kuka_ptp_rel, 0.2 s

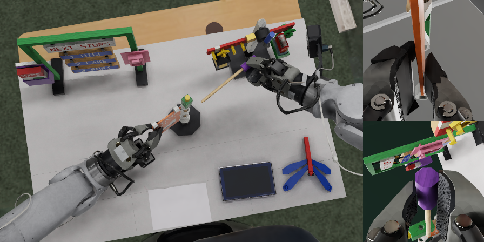R joints -10 -19 -10 -109 77 2 1, 479 -170 252, 65 63 -43, -36 -24 -90, 15. L joints 37 -51 15 -74 -139 5 -66, 388 55 204, 41 -87 27, 90 43 2, 3. Camera 225 27 1186, 17 -3 -99, -17 -98 0

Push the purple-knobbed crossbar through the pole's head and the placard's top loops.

R: PTP_REL {A1 0.57, A2 -0.98, A3 0.78, A4 -0.18, A5 2.88, A6 2.88, A7 -1.95}
R: GRIP(0.0)
L: GRIP(0.0)
